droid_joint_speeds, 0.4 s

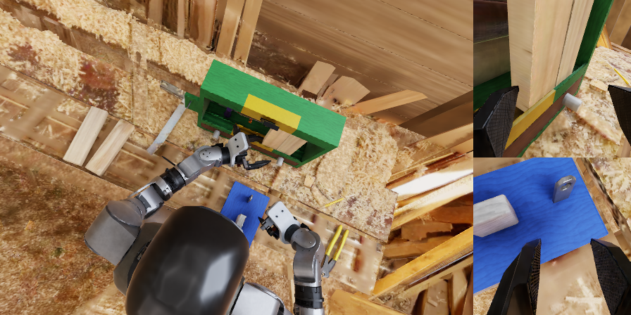R joints 2 -54 7 -28 9 34 55, 196 -145 70, 23 57 -79, 94 -35 1, 38. L joints -28 6 -19 22 -16 2 -27, 351 -52 105, 64 -76 -11, -74 -64 18, 70. Camera 71 32 857, 28 -3 -96, 46 -87 16

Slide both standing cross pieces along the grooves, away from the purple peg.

[-0.02, 0.18, -0.08, 0.12, 0.05, 0.11, -0.16, 0.56, -0.20, -0.22, -0.06, 0.32, 0.07, -0.09, 0.08, 0.15]
